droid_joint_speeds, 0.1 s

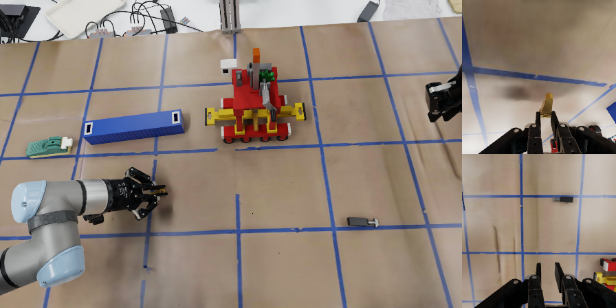R joints 70 -95 104 -99 -90 -201, 472 -402 291, 0 0 -100, -1 100 0, 23. L joints -70 -101 -149 -15 50 -86, 416 200 47, 28 -59 -76, 95 29 12, 19. Camera 178 -25 797, 41 4 -91, -2 -100 -6

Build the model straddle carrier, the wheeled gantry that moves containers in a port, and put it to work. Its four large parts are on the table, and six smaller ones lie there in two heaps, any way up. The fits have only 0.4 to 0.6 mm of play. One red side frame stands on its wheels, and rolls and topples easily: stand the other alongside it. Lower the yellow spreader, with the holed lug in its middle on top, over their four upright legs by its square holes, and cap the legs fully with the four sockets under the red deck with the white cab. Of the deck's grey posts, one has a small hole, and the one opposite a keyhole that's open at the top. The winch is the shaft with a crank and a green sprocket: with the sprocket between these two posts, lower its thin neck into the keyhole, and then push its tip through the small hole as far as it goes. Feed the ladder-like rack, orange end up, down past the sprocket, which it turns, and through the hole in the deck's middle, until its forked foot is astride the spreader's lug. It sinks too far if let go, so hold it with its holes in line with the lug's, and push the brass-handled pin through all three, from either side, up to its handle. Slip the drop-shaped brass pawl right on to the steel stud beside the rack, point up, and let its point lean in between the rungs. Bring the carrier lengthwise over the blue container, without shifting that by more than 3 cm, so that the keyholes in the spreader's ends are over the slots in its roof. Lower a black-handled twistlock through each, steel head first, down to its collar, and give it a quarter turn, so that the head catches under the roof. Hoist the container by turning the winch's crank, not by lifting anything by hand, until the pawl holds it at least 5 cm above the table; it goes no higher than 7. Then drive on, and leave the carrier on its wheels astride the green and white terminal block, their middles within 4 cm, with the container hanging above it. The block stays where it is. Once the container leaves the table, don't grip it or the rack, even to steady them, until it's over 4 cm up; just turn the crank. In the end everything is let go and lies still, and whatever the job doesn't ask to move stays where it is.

[0.00, 0.00, 0.00, 0.00, 0.00, 0.00, 0.74, -0.77, 0.21, 0.47, -0.27, 0.83, 0.24, 1.00]
